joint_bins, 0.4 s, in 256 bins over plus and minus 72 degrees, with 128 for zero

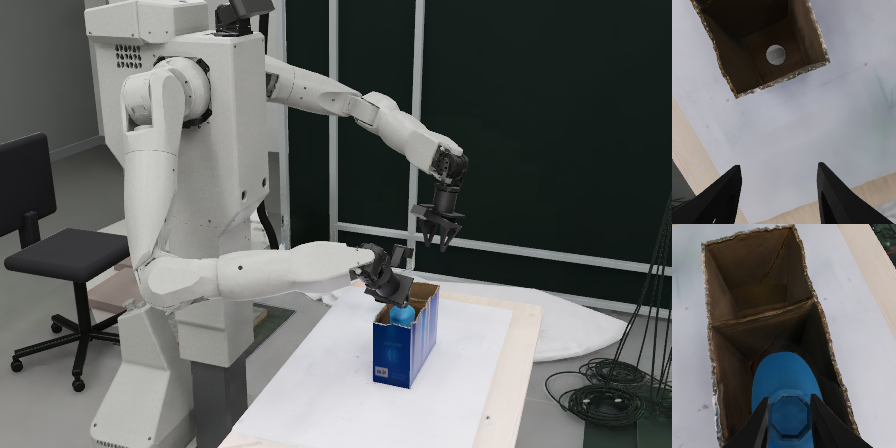R joints -13 -28 20 94 11 -29 68, 570 -106 195, 18 68 -71, 97 -24 1, 25. L joints 65 41 -79 -88 -2 18 78, 595 116 257, -10 -22 -97, -91 42 0, 44. Camera 986 -1642 965, -33 88 -34, 94 35 0

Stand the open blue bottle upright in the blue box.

128 128 128 128 128 128 128 124 128 128 128 128 128 128 128 130
